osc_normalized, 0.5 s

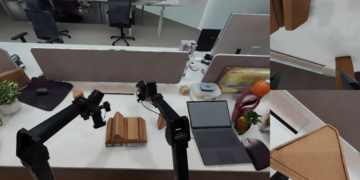R 620 -143 145, 78 22 -58, 50 -77 39, 61. L 421 157 157, 46 1 -89, -34 92 -17, 87. Camera -72 -56 878, 69 -2 -72, 1 -100 3

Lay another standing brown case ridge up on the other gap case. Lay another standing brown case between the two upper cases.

[-0.158, 0.054, 0.042, -0.238, -0.041, 0.264, 0.03, 0.203, 0.251, -0.034, 0.201, -0.123, 0.229, -1.00]
